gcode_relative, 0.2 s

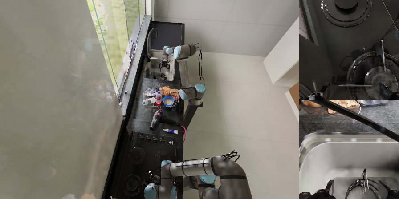R 397 -833 235, 0 62 -79, 100 0 0, 81. L 366 507 316, -7 -21 -97, -95 33 0, 88. Camera 383 614 1640, 8 -57 -82, -99 -14 0

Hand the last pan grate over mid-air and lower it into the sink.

T1 G91 G1 X4.1 Y39.7 Z42.4 A0.0 B0.0 C0.0 S81.5
T2 G91 G1 X-0.5 Y-0.2 Z-2.3
